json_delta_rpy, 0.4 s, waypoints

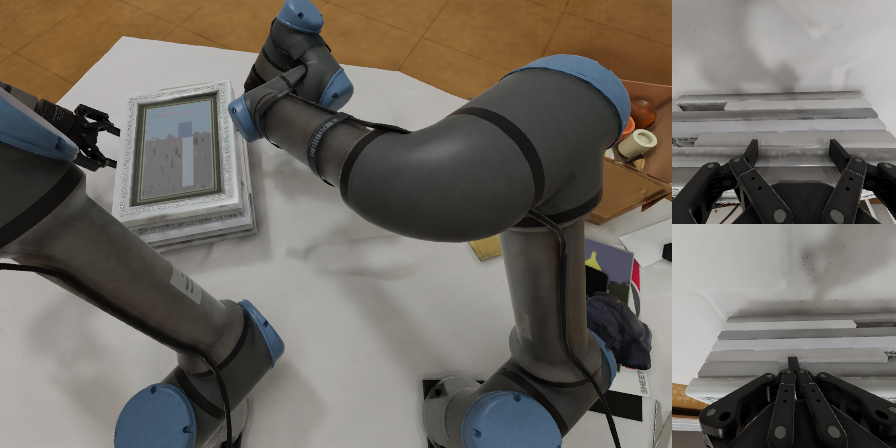R 618 237 133, -10 55 -83, -98 -20 -1, 0. L 552 515 119, 11 -55 -82, 98 19 0, 88. Camera 79 -5 754, 42 1 -91, 2 -100 0

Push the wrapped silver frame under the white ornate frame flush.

{"right": {"position": {"x": 0.5, "y": 1.1, "z": 0.0}, "rotation": {"roll": -0.5, "pitch": 0.4, "yaw": 0.3}}, "left": {"position": {"x": -1.3, "y": -3.0, "z": 3.9}, "rotation": {"roll": 0.1, "pitch": -0.1, "yaw": 0.1}}}
